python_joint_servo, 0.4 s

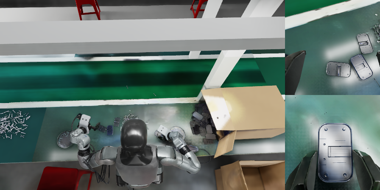R joints 4 -51 8 -35 12 42 43, 183 -151 20, 31 50 -81, 84 -54 -1, 40. L joints -5 49 53 -42 2 84 -83, 220 286 176, 75 -28 -60, -34 -94 2, 82. Camera -145 -21 1158, 49 0 -87, 1 -100 0
right.servo_j([0.062, -0.891, 0.139, -0.607, 0.218, 0.732, 0.750])
right.gripper.move(0.040)
left.servo_j([-0.086, 0.850, 0.922, -0.737, 0.037, 1.472, -1.445])
left.gripper.move(0.082)

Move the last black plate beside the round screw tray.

right.servo_j([0.069, -0.869, 0.157, -0.565, 0.171, 0.684, 0.763])
right.gripper.move(0.053)
